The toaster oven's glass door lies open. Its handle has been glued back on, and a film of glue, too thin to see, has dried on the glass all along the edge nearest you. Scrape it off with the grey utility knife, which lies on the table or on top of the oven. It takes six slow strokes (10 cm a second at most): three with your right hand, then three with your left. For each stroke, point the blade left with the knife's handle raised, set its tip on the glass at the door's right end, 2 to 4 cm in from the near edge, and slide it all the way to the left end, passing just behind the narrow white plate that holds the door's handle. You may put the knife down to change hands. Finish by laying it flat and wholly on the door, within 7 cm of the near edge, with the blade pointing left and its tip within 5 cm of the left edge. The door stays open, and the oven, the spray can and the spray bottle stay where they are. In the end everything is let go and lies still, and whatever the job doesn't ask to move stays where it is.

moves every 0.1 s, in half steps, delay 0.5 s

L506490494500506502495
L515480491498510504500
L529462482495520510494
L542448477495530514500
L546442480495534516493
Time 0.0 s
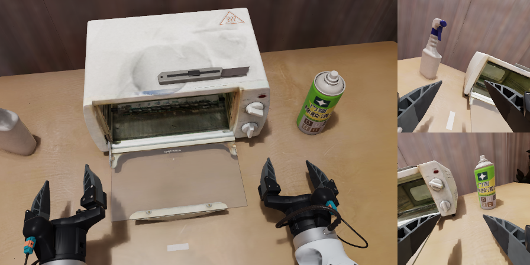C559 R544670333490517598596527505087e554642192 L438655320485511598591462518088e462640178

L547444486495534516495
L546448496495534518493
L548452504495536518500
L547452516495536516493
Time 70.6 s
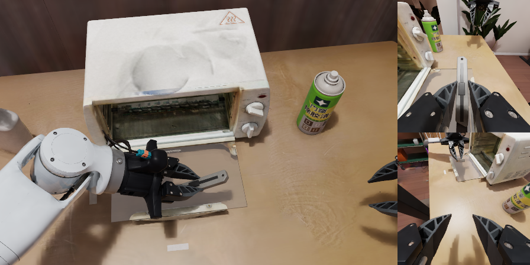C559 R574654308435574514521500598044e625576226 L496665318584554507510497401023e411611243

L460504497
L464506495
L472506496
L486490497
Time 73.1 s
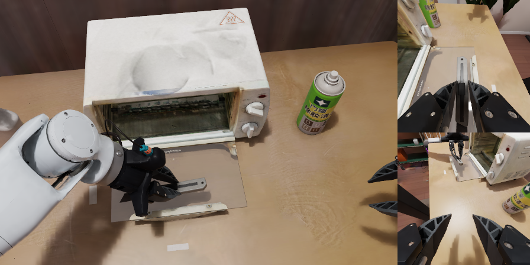C559 R574654308435574514521500598044e625576226 L487671319561579504511497401023e411606248

L502516502502500506490
L500514500
L500508500500500502522
L500504502500500502522
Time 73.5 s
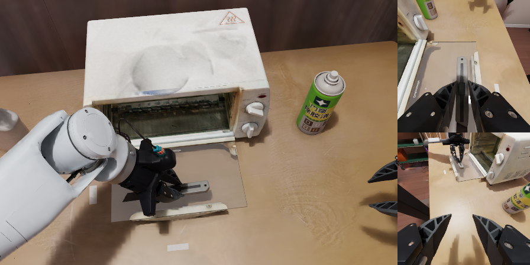C559 R574654308435574514521500598044e625576226 L488675319555583503510496401023e414606250

L500504500500500502518
hold
hold
hold
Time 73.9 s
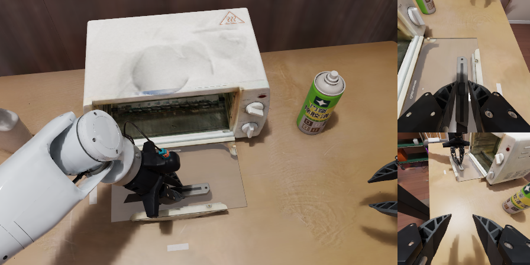C559 R574654308435574514521500598044e625576226 L488676319553585503510497401025e415606251

hold
hold
hold
hold
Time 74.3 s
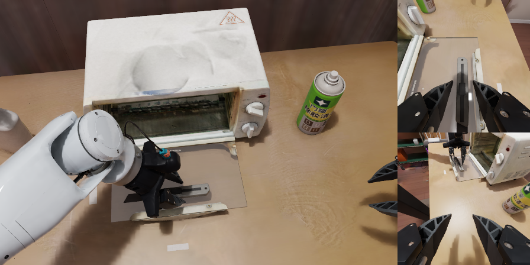C559 R574654308435574514521500598044e625576226 L488677319552585503511497401043e415606251

hold
L500490500
L500478500
L496454500
L490436497
L475428492
L463430485
L455438480
L456444478
L465460485
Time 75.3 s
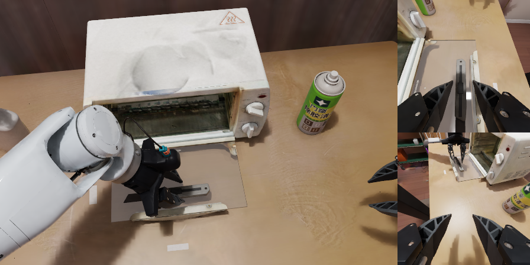C559 R574654308435574514521500598044e625576226 L487670319552585503511497401043e412604250

L477470490
L490484495
L496492500
hold
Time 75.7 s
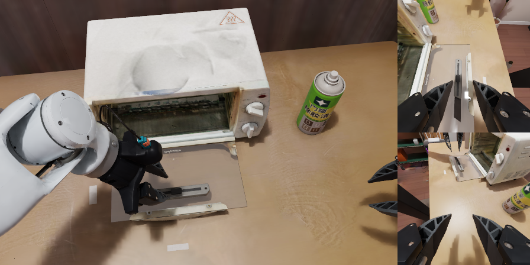C559 R574654308435574514521500598044e625576226 L479658314552585503510497401043e405599247

hold
hold
hold
hold
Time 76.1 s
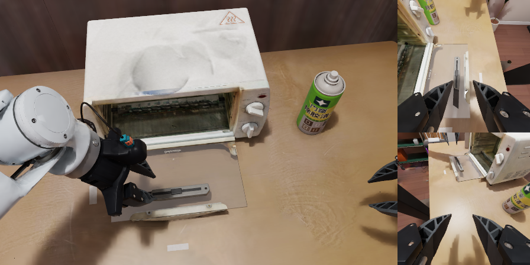C559 R574654308435574514521500598044e625576226 L476655313552585503511497401043e402597244

hold
hold
hold
hold
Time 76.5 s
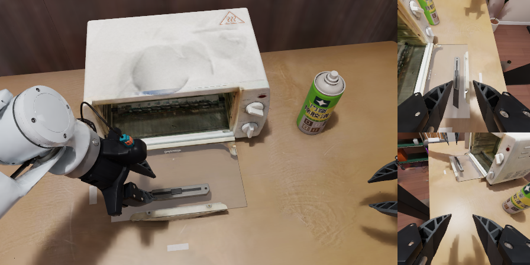C559 R574654308435574514521500598044e625576226 L476654313552585503510497401043e402597244

hold
hold
hold
